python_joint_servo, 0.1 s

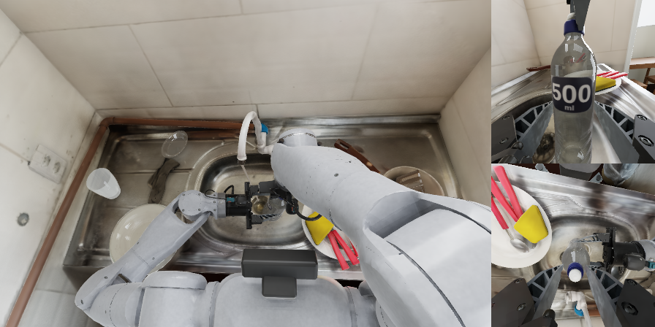R joints -94 99 118 -123 35 -41 14, 278 -12 171, 8 12 -99, -8 99 12, 33. L joints 89 -34 -61 -115 -36 -4 -46, 294 10 62, 11 -98 -18, -99 -9 -10, 60. Camera 1 -2 882, 47 12 -88, 4 -99 -11
right.servo_j([-1.639, 1.727, 2.059, -2.139, 0.607, -0.722, 0.244])
right.gripper.move(0.033)
left.servo_j([1.554, -0.589, -1.058, -2.001, -0.631, -0.078, -0.809])
left.gripper.move(0.060)

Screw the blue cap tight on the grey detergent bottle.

right.servo_j([-1.639, 1.729, 2.059, -2.138, 0.608, -0.722, 0.244])
right.gripper.move(0.041)
left.servo_j([1.555, -0.587, -1.058, -2.007, -0.632, -0.081, -0.813])
left.gripper.move(0.020)
